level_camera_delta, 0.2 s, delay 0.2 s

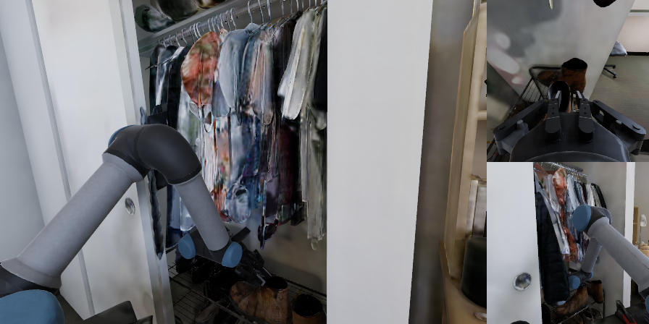R 35 546 735, 70 54 -46, -54 0 -84, 32. Camera 496, -1 18 98, 100 6 0

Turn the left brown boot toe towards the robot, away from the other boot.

R511518491504506505499
